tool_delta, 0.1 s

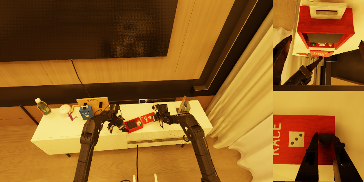R 164 902 617, -26 72 65, 92 -1 38, 16. L -69 899 524, 53 83 20, -38 2 93, 100. Camera 965, 1 71 71, 100 -1 0

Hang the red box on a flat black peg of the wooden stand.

R497500501500501500484 L497500510499500500501
